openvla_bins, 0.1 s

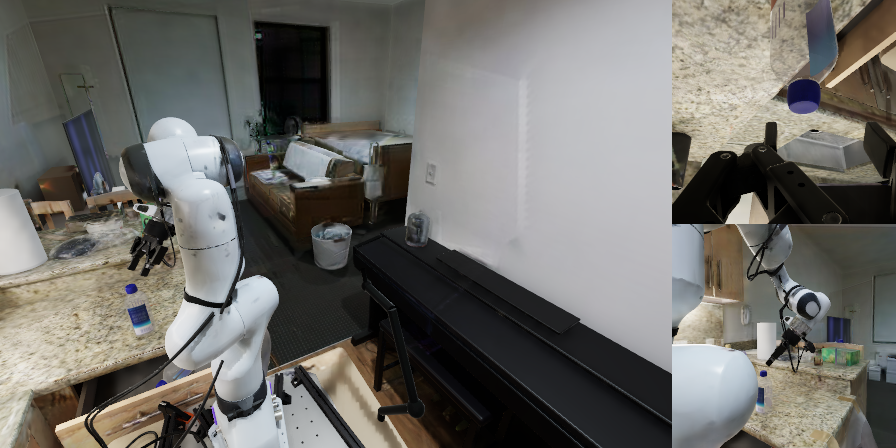R -622 147 974, -34 92 -21, 85 21 -48, 66. Camera 757, 0 -91 -41

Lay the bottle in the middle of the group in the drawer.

125 137 128 128 128 128 190
